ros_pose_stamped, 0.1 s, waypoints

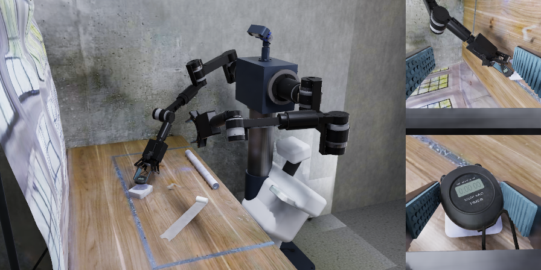R 668 77 66, 55 43 -71, 62 -79 0, 65. L 475 240 341, 18 -87 -45, -10 44 -89, 82. Camera 932 1684 880, -31 -88 -34, -94 34 0
right_pose: {position: {x: 0.6683, y: 0.0771, z: 0.0661}, orientation: {x: -0.875, y: -0.302, z: -0.357, w: 0.124}}
right_gripper: {position: 0.0648}
left_pose: {position: {x: 0.4748, y: 0.2396, z: 0.3406}, orientation: {x: -0.092, y: 0.848, z: -0.520, w: 0.051}}
left_gripper: {position: 0.0819}

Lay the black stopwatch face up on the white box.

right_pose: {position: {x: 0.6657, y: 0.0757, z: 0.0549}, orientation: {x: -0.875, y: -0.298, z: -0.358, w: 0.131}}
right_gripper: {position: 0.0588}
left_pose: {position: {x: 0.4747, y: 0.2400, z: 0.3403}, orientation: {x: -0.092, y: 0.848, z: -0.519, w: 0.051}}
left_gripper: {position: 0.0844}
